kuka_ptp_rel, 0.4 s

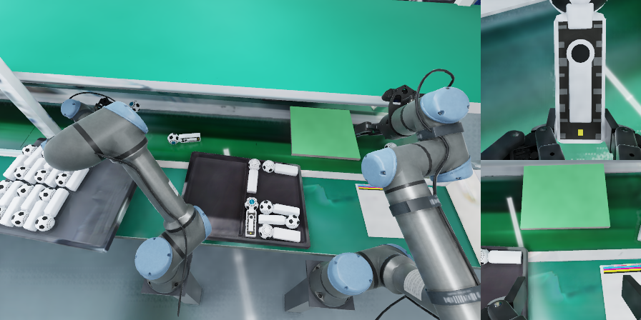R joints -72 -55 -111 -76 82 15, 382 -363 418, 48 1 -88, -1 -100 -1, 87. L joints -39 -125 -92 -46 60 68, 642 668 65, 46 -23 -86, -36 -93 6, 43. Camera -181 36 1039, 57 2 -82, 7 -100 2

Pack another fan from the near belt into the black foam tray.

L: PTP_REL {A1 -0.81, A2 0.35, A3 -0.37, A4 -0.02, A5 0.07, A6 0.19}
L: GRIP(2.4)
